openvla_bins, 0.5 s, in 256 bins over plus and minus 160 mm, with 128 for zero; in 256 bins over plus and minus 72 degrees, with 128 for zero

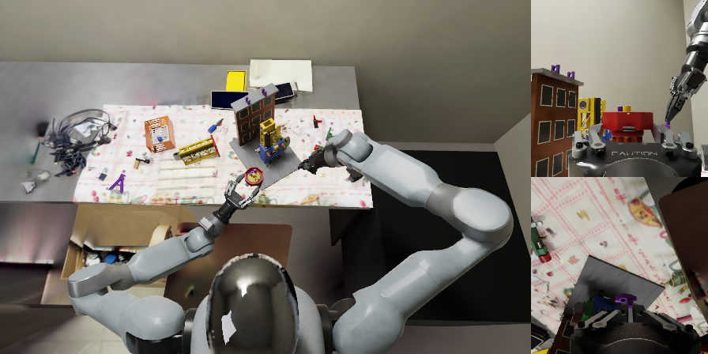R 124 -38 1187, -44 13 89, -51 78 -37, 7. L -40 2 1177, 63 -77 11, 76 59 -27, 65. Camera 1221, 0 -43 -90

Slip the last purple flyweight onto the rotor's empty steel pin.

83 134 100 128 140 152 0 128 128 128 128 128 128 59
